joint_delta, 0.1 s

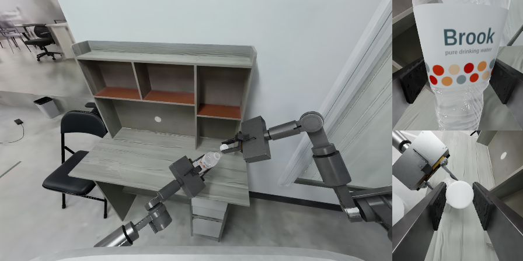R joints 151 -69 -115 -86 76 89 -49, 543 -124 610, 27 74 -62, 95 -11 29, 31. L joints -93 -97 143 -90 36 19 -1, 572 -46 474, 73 -66 -15, -62 -57 -54, 61. Torso joints 200. Base. Camera 58 2 1096, 78 0 -63, 0 -100 0

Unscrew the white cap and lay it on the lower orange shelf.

R492468546482380493630486 L495508511485490526496481 B500500499
